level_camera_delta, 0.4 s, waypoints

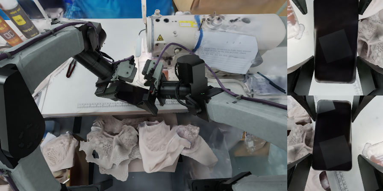R 6 493 243, -88 41 25, 28 2 96, 87. L -79 495 264, 61 77 -19, -29 -2 -96, 77. Camera 575, 2 90 44, 100 -2 0

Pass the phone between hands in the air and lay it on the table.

R547487486498504499501 L494492503500492498459
